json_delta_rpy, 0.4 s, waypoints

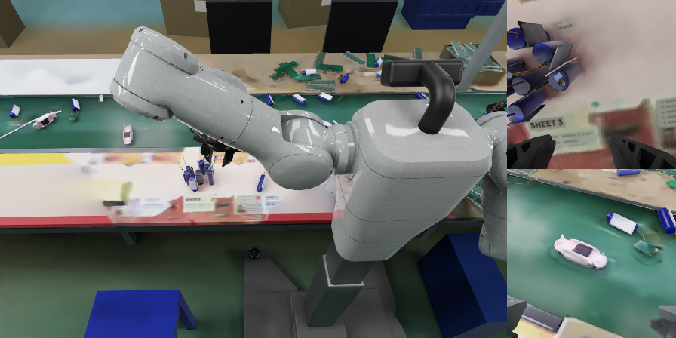R 365 -416 148, 77 28 -57, 36 -93 2, 79. L 219 396 139, 1 17 -99, -19 -97 -17, 32. Camera -407 294 886, 63 -1 -78, -1 -100 0

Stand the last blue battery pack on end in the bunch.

{"left": {"position": {"x": 46.5, "y": -139.5, "z": -64.6}, "rotation": {"roll": -17.4, "pitch": 16.7, "yaw": -8.1}, "grip": 0.42}}
